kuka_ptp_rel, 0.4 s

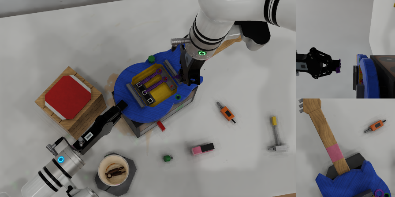R joints 96 69 -5 66 140 -57 -54, 382 -127 215, -1 13 -99, -100 8 2, 8. L joints -25 -110 164 28 -32 72 -287, 360 17 151, 54 -84 0, 0 0 -100, 18. Camera 109 15 1037, 28 -6 -96, -22 -97 0

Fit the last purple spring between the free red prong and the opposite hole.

R: PTP_REL {A1 -3.44, A2 8.90, A3 5.45, A4 -9.74, A5 -2.49, A6 -3.75, A7 -23.20}
R: GRIP(0.0)
L: GRIP(0.0)
